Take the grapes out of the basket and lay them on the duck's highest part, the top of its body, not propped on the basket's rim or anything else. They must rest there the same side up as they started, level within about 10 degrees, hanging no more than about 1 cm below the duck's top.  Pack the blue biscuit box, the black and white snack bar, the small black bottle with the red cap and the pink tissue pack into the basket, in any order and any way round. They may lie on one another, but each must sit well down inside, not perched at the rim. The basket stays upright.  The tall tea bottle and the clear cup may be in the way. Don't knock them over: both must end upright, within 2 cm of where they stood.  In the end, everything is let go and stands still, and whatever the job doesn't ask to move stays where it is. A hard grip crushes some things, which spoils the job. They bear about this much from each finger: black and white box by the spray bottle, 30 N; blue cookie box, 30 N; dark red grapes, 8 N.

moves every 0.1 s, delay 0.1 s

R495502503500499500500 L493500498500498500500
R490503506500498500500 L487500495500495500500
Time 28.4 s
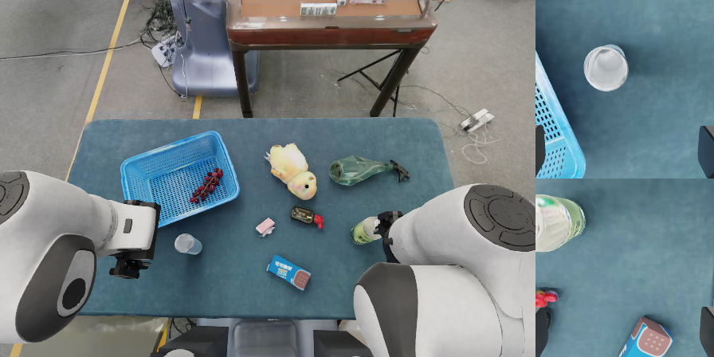C568 R557643262502600497499497400085e556555147 L431640268501600500501500400085e431555149

R474509515500494500500 L467500488500488500500
R459514524500491501500 L449500482500481501500
R439521535499488501500 L427500472499475502500
R427527542498486502500 L415500464499470502500
R420530548497485502500 L409500459499468502500
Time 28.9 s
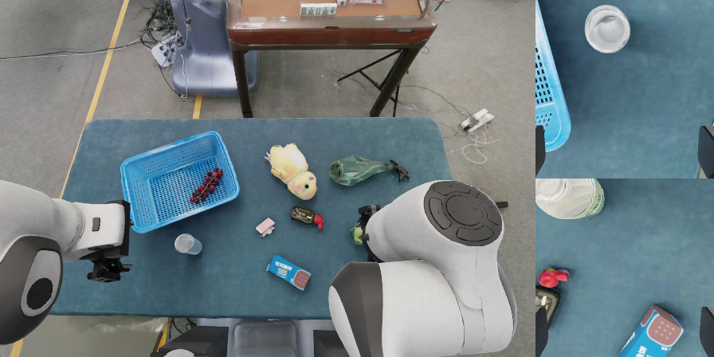C568 R547645268503600501508501400085e556553152 L416640265502600500520500402085e433555148

R418532551496485502500 L409500457499466502500
R418533552496486502500 L418501460499469502500
R418533552496486502500 L428502464499472502500
R418533552496486502500 L448501474499479502500
R418532552496486502500 L463500484499485502500
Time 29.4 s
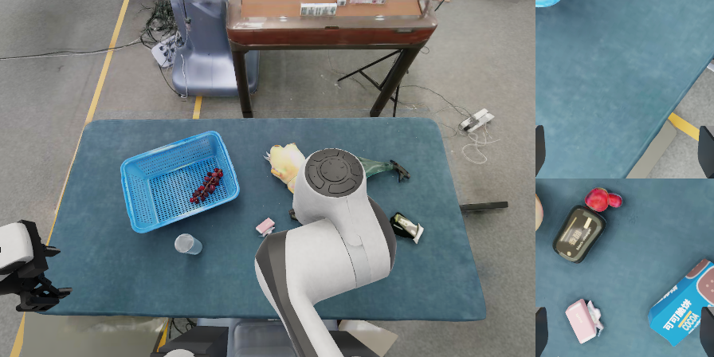C568 R518654283502600501529500404085e553548177 L384640251502600501556500417085e440557146

R419532552497486501500 L479500493498491502500
R420532553498485500500 L488501498498495502500
R421533554499485499500 L493502500497498502500
R421533554499485499500 L493503500497499502500
R420533554499485499500 L494503500497499502500
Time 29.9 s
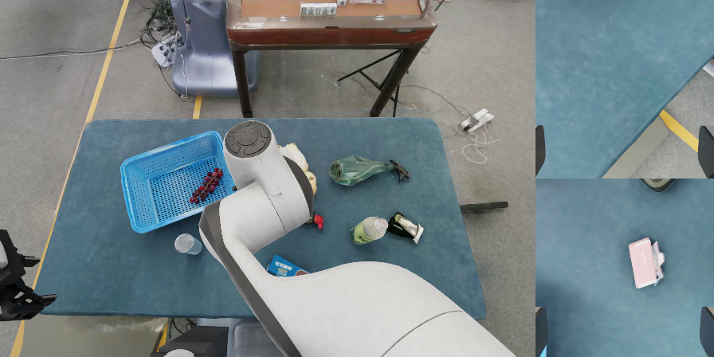C568 R489664299500600500548500412085e544552205 L379640248502600503564501424085e441557146

R420533554499485500500 L494503500497499502500
R421535554499485499500 L494503500497500502500
R422536553499485499500 L494503500497500502500
R427545551499483498500 L494503500497500502500
R431554549499482498500 L494503500497500502500
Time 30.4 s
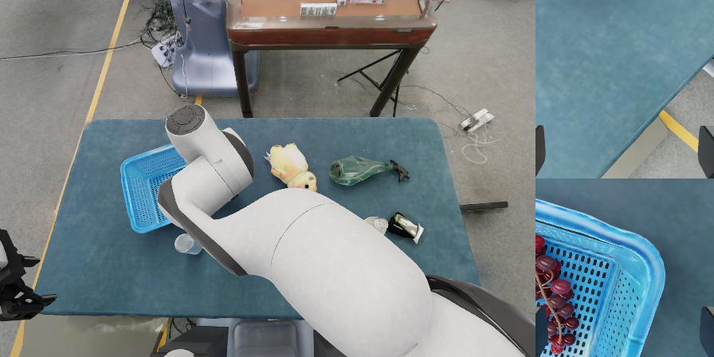C568 R460674315499600501564501423085e532568229 L379640248502600503565501424085e441557146

R448562539499482498500 L494503500497500502500
R463567531499483499500 L494503500497500502500
R480557522500486498500 L495503501497500502500
R492542515500490498500 L496502501
R496522512501493499500 L497501502
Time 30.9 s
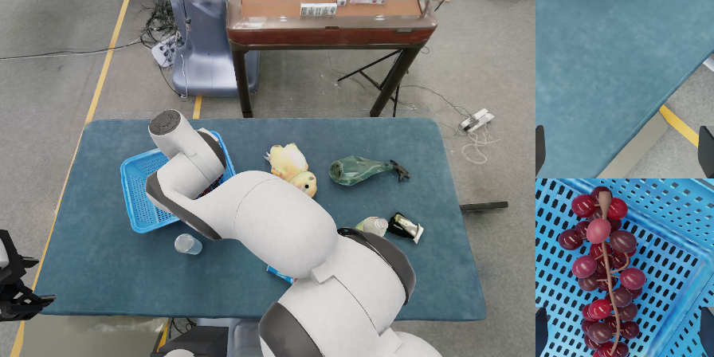C568 R443694324499600498577499436085e521589243 L378640248501600501565500424085e441557147

R497508509502495499500 L498501502
R498501508503497499500
R498501506502497499500
R499502504502497498500
R500503503502497498500
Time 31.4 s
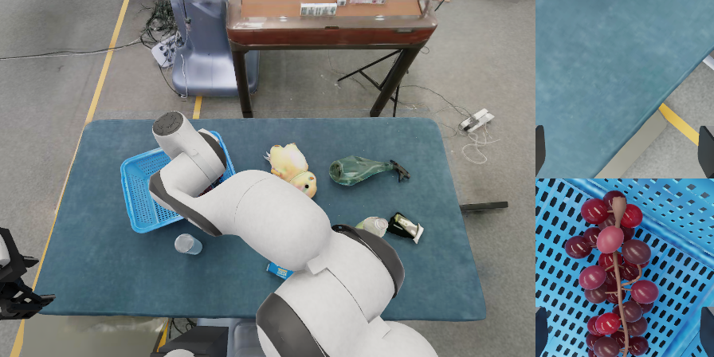C568 R443697326499600498579500439085e520593245 L377640248500600500564500424085e441556148

R500504503502498498500
R500504503502498498500
R500504503502498498500
R500504503502498498500
R500504503502498498500
R500504503
R500504503
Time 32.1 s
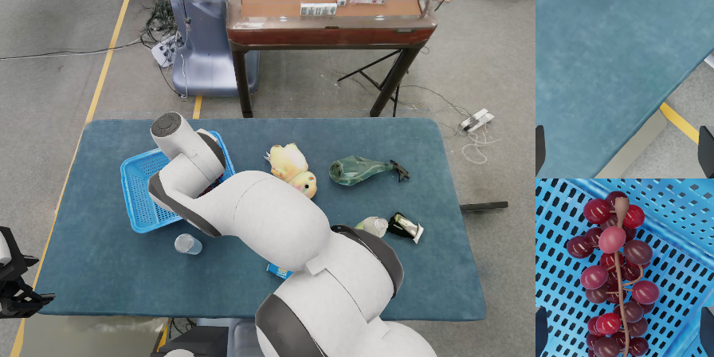C568 R442697326500600499580500440085e520593245 L377641248500600500565500424085e441556149

R500503503
R500502503
R500501503
hold
hold
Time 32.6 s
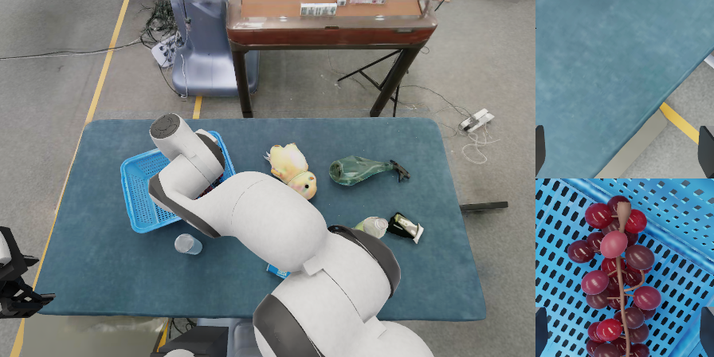C568 R443698327501600500580499440085e519593245 L377640248500600500565500424085e441556149

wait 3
R500506499
R500512499
R500523500
R500532501
R500532501
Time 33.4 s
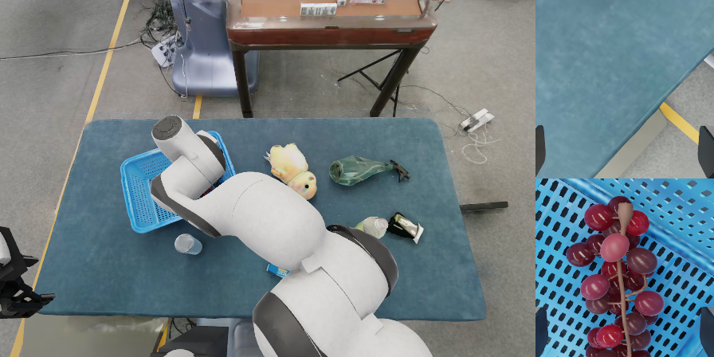C568 R443702327501600500580500440085e519595245 L377640248500600500565500424085e441556149

R500529502500499500500
R499520502
R499513503
R499506503
R499501502
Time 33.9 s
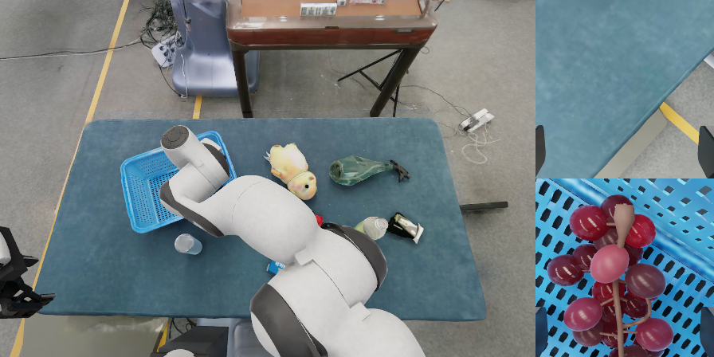C568 R443712327501600500581499441085e517600247 L377640248500600500565500424085e441556149

R499499502
R499498501
hold
hold
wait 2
R501500500500500500467
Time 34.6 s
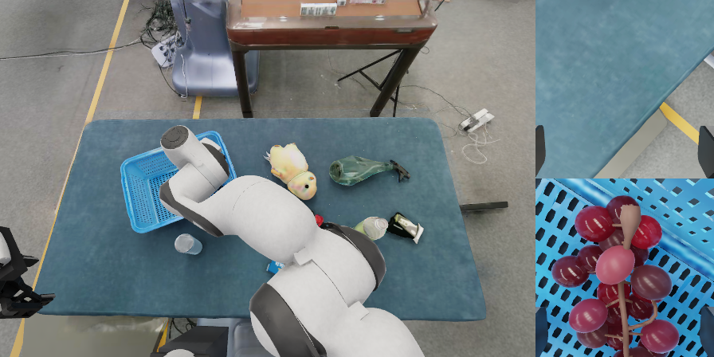C568 R442712327501600500581500441085e517601247 L377640248500600500565500424085e441556149

R501500500500500500467
R500500500500500500469
R500500500500500500484
hold
hold
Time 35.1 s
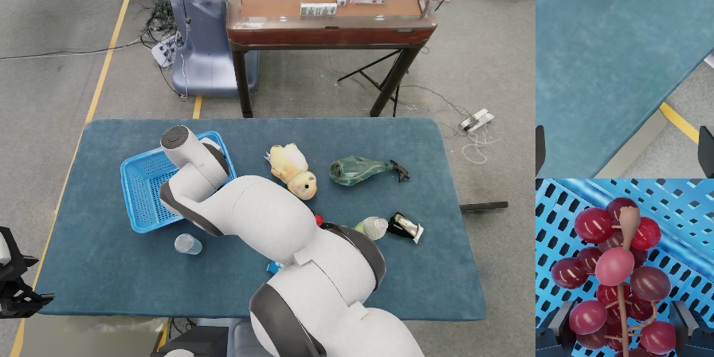C568 R442712328501600500581500441052e517601247 L377640248500600500565500424085e441556149

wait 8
R500496499
R500493499
R501484499
R501474499
R501455499
R502438497
R502429495
R501427492
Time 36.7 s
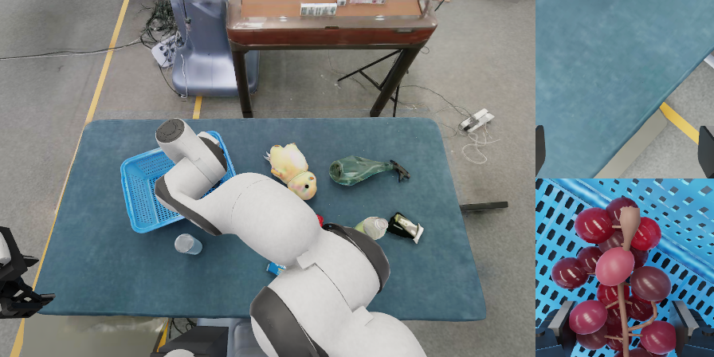C568 R442703330501600502581500441052e518598246 L377640248500600500565500424085e441556149

R500441489497500501500
R500457488496501502500
R500477488496501502500
R500489489496501502500
R500495489496500502500
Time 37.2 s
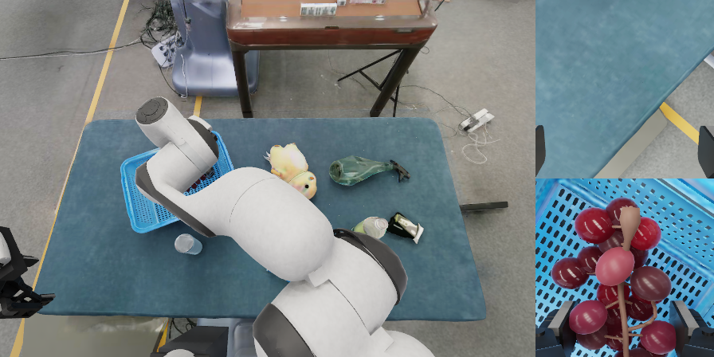C568 R442685330502600504581500441052e519590242 L377640248500600500565500424085e441556149

R500496489496500502500
R500496489496500503500
R500496489496501503500
R500496489496501503500
R500496489496501502500
R500496489496501502500
R500496489496501502500
R500496490496501502500
R500496490496501502500
R500495491497500502500
R500495492497500502500
R500495492497500502500
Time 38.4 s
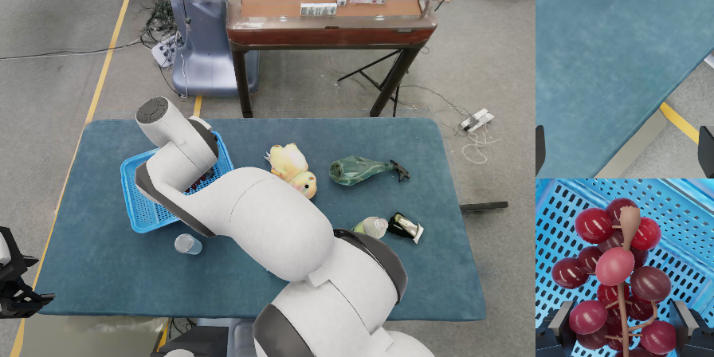C568 R442685329502600502581500441052e519590242 L377640248500600500565500424085e441556149

R500495492497500502500
R500495492497500502500
R500495492497500502500
R501495493
R502496495
R503497496
R502498496
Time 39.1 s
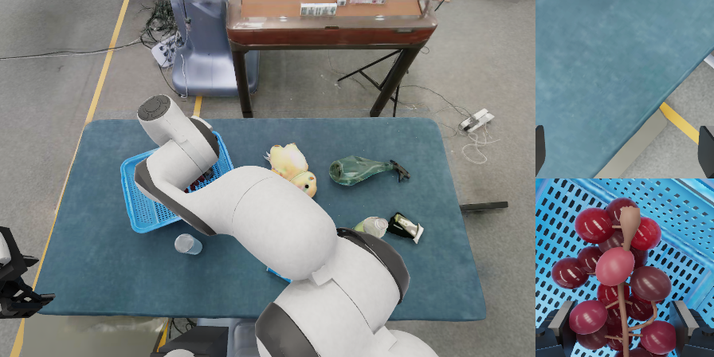C568 R442685328500600500581500441052e520589243 L377640248500600500565500424085e441556149

R502498496
R502498497
R502498497
R502498497
R502498497
R502498497
R502498497
R502498497
R502498498
R502499499
hold
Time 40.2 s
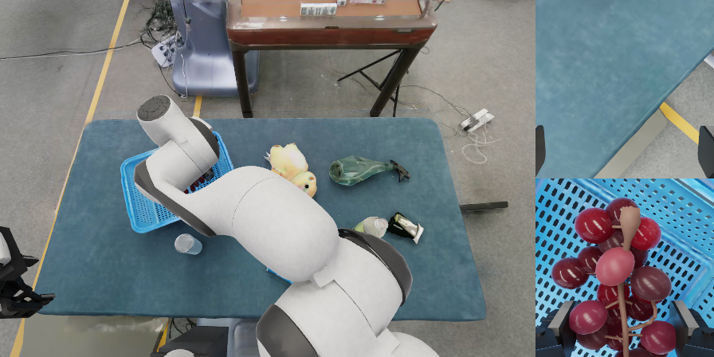C568 R442684327500600500581499441052e520588242 L377640248500600500565500424085e441556149

hold
hold
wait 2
R500497501500504500500
R500493501500508500500
R505487502501519500500
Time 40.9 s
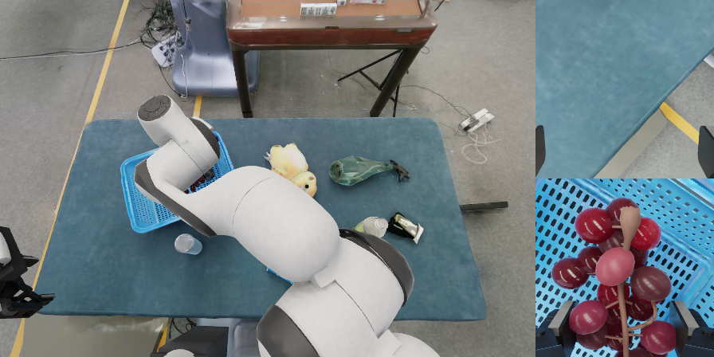C568 R443684327500600499580499440052e521588242 L377641248500600500565500424085e441556149

R510481502501529499500
R529480503501540499500
R545481504500547498500
R567488505500551498500
R581494506501552498500
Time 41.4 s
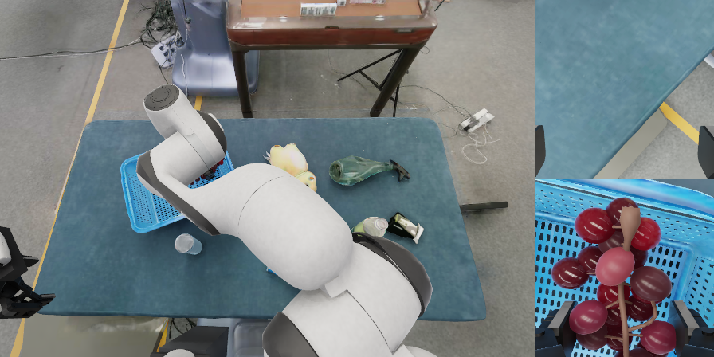C568 R449678329499600498550499414052e524583240 L377641248500600500565500424085e441556149

R586500505501553499500
R584504503501554499500
R579505501502555499500
R574504501502555499500
R575506502502553499500
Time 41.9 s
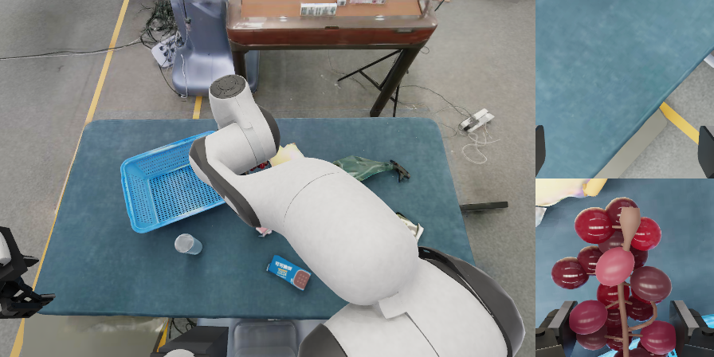C568 R482678333500600498485498401052e534572235 L377641248500600500565500424085e441556149

R577507503502552499500
R570512504502552499500
R561517504502552499500
R539520503502547499500
R521521503502541499500
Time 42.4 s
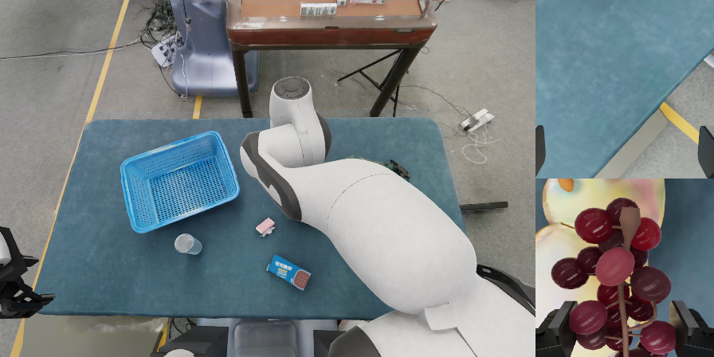C568 R511682334500600498426499432052e540567232 L377640248500600500565500424085e441556148

R505518503502531500500
R496516504502522499500
R493512506502513499500
R492509508502507499500
R493507509502504499500
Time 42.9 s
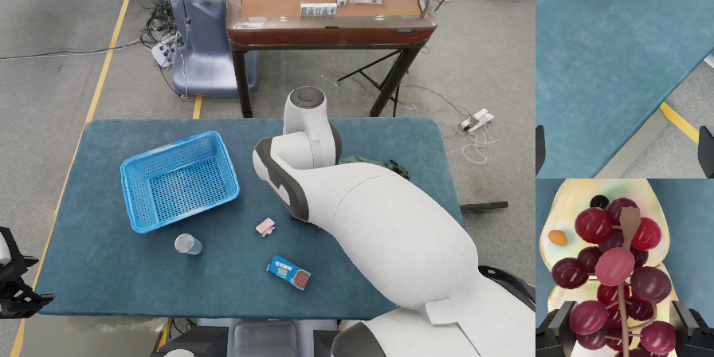C568 R516687333499600498408498460052e541567232 L377640248500600500565500424085e441556148

R494506510502503499500
R494506510502502498500
R494506510502502498500
R494506510502502498500
R494506510502502498500
R494506510
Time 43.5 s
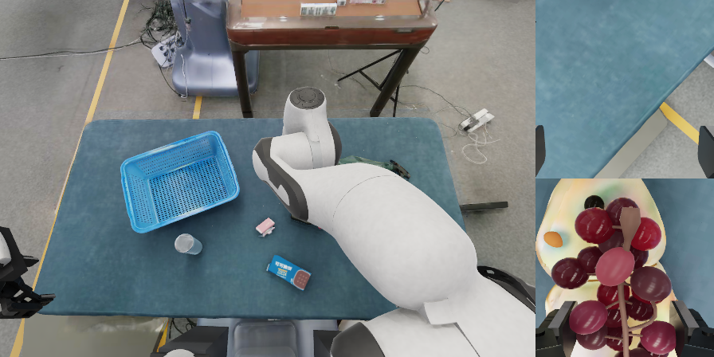C568 R516687332498600498408498462052e541567232 L377640248500600500565500424085e441556148

R494506510
R494506510
R495506510
R495506509
R496505508
R498503508
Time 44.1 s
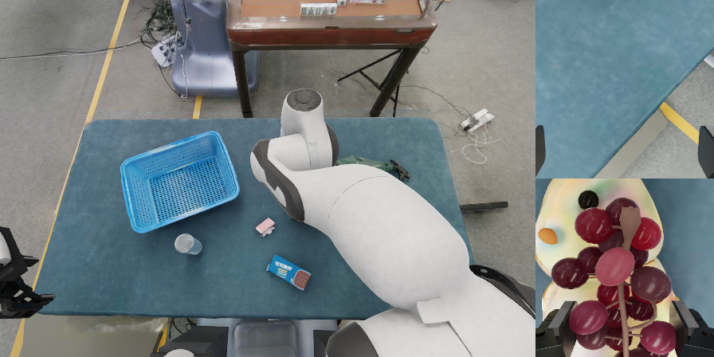C568 R515688333499600499407499463052e540567232 L377640248500600500565500424085e441556148

R499502508
R500501508
R500501506
R500501503
hold
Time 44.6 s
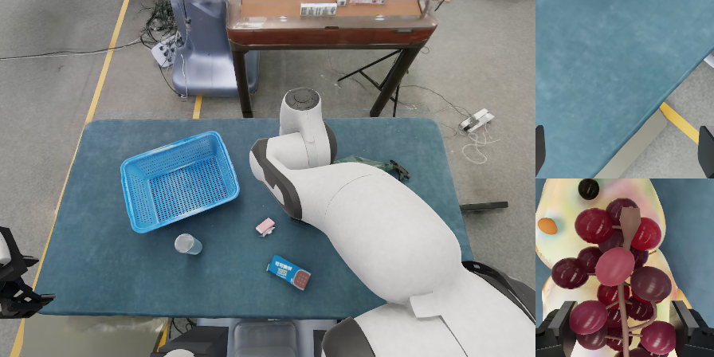C568 R514688335500600500407500463052e539568233 L377640248500600500565500424085e441556148

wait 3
R500504501499499499500
R500507501498498499500
R501511501498498499500
R501512501497498499500
R501511501498498499500
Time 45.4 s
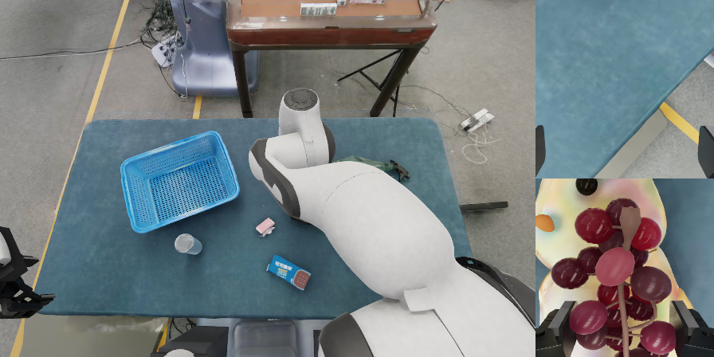C568 R514690335500600499407500463052e538570234 L377640248500600500565500424085e441556148

R501509500
R501505500
R501502500
hold
hold
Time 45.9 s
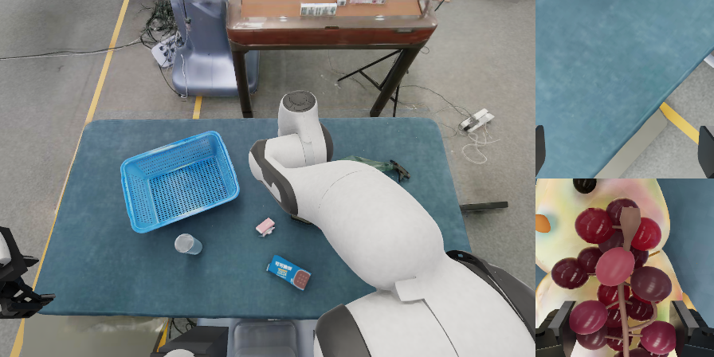C568 R514693336500600498407500463052e538571236 L377640248500600500565500424085e441556148

hold
hold
hold
hold
hold
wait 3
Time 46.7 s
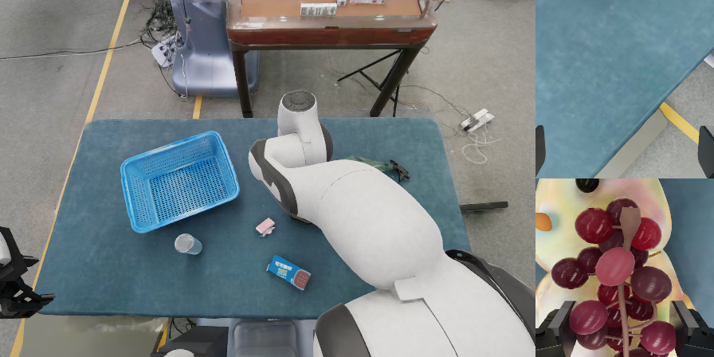C568 R514693336501600498408500461052e538571236 L377640248500600500565500424085e441556148

R501501499499500500516
R501501499499500500516
R501500499500500500514
R500500500
hold
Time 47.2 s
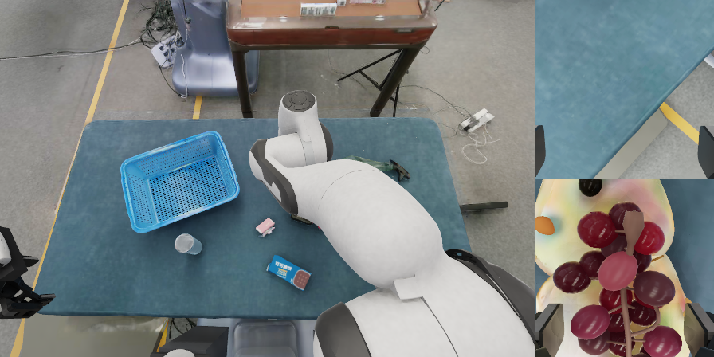C568 R515693335501600497408500461068e538572236 L377640248500600500565500424085e441556148

hold
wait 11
R500493499500499500500
R500486499500498500500
R500466495500494500500
R500447491500489500500
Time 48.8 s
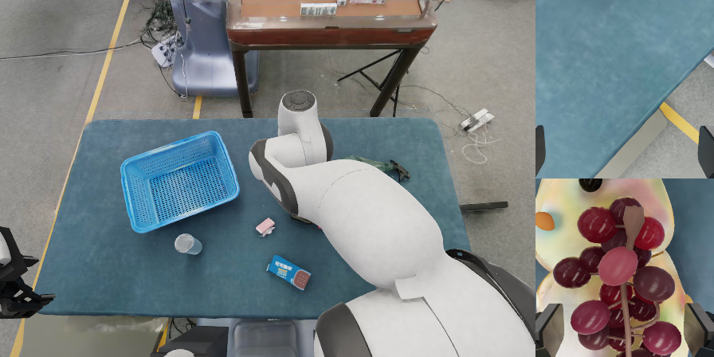C568 R514692336501600498408500460068e538571235 L377640248500600500565500424085e441556148

R499440466499483501511
R498440441499478501511
R498467416499478501509
R499494398499479500500
R500516391499481500500
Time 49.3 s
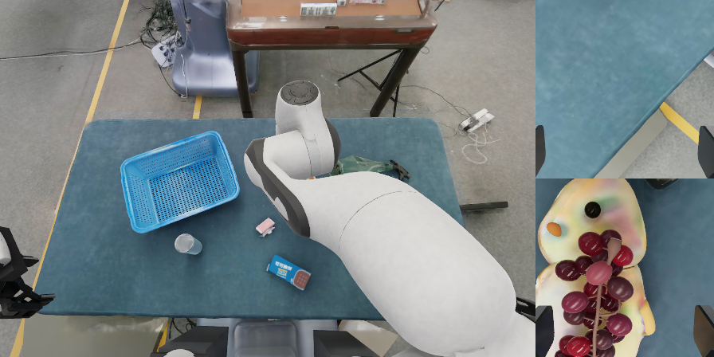C568 R512676325500600499419500441078e542561223 L377640248500600500565500424085e441556148

R500528391500482500500
R500531394501482500500
R500529397501482500500
R500527400501482501500
R500524402501483501500
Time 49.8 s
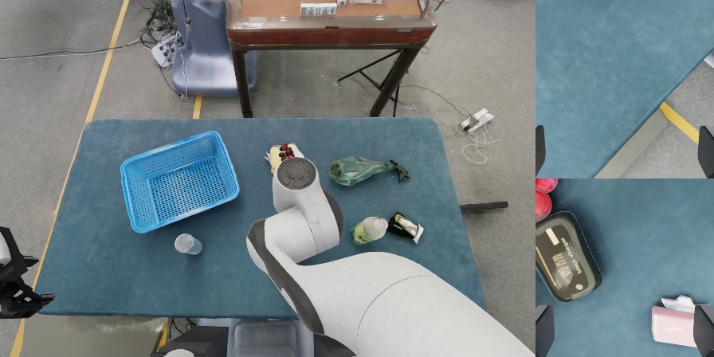C568 R511688289501600498435499424078e546552206 L377640248500600500565500424085e441556148

R501521411502484501500
R500518419502486501500
R501511439502490501500
R501505456501493501500
R502499476501496501500
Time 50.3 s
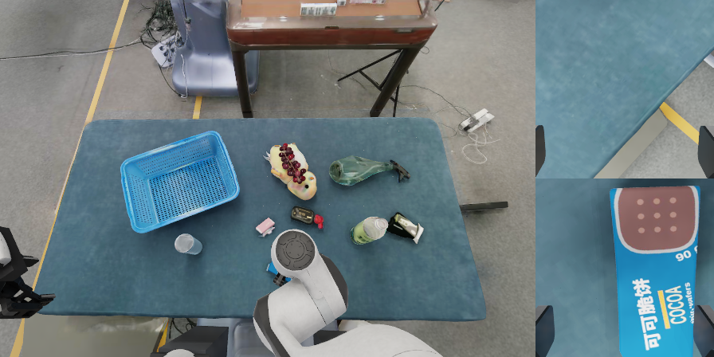C568 R510698259501600499450500413078e547549196 L377640248500600500565500424085e441556148

R501495489
R501494495
R500494497
R501495496
R501495496
R501495496
R501495496
R501495496
R501495496
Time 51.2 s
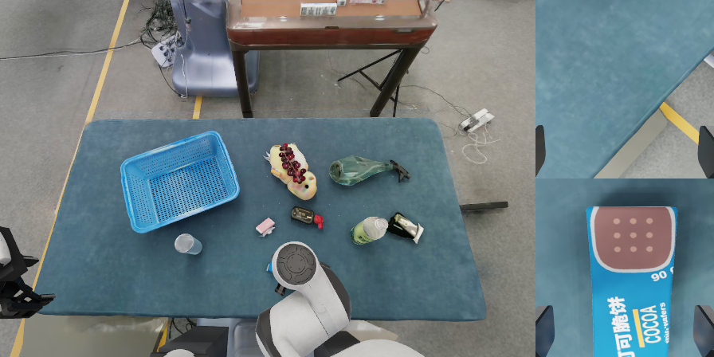C568 R511699256501600500452500412078e548548193 L377640248500600500565500424085e441556148

R500496496
R500498497
hold
hold
hold
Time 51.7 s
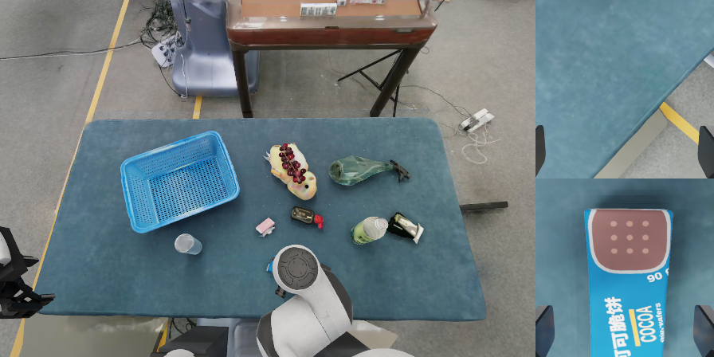C568 R511697255501600501453501412078e549548191 L377640248500600500565500424085e441556148

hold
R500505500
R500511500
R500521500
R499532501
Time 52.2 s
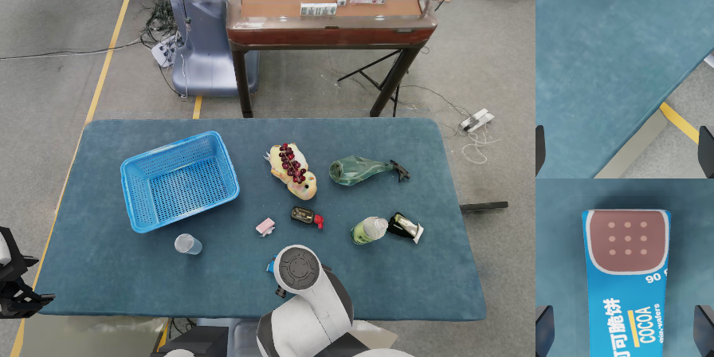C568 R511698255500600501452501412078e549548192 L377640248500600500565500424085e441556148

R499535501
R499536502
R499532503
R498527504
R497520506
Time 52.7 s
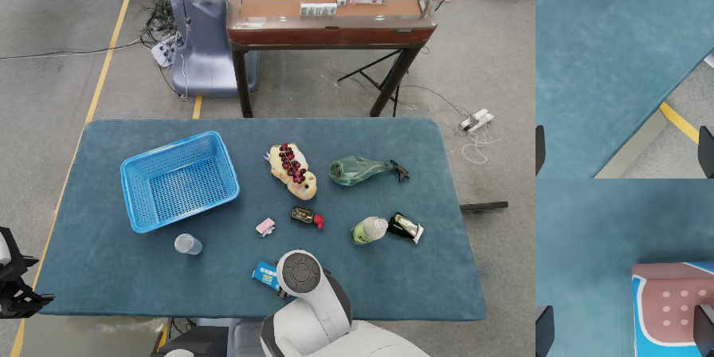C568 R511706253499600501452500412078e545550199 L377640248500600500565500424085e441556148

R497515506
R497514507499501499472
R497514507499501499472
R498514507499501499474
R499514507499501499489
